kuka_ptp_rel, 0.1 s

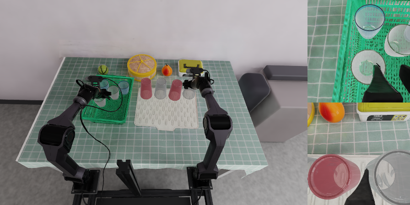R joints 0 111 -91 4 39 2, 514 -305 138, 60 -1 -80, -2 -100 -1, 70. L joints -9 97 -73 17 36 -21, 445 255 140, 56 4 -82, -1 -100 -6, 34. Camera -147 -25 926, 56 -4 -83, -3 -100 3

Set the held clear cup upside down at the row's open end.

R: PTP_REL {A1 0.00, A2 0.00, A3 -0.01, A4 -0.03, A5 -0.05, A6 -0.01}
R: GRIP(52.7)
L: PTP_REL {A1 0.11, A2 0.07, A3 -0.13, A4 -0.28, A5 0.05, A6 0.50}
L: GRIP(33.9)
